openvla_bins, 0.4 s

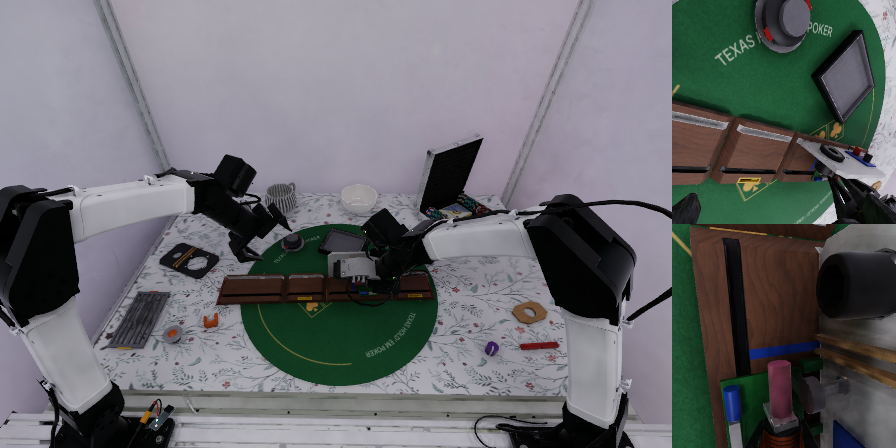R 90 143 784, -26 45 85, 0 -88 47, 19. L -148 44 750, 48 45 76, 71 -71 -3, 94. Camera 655, 0 -76 -65

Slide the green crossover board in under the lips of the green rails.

128 126 129 128 128 128 17 128 128 128 128 128 128 255
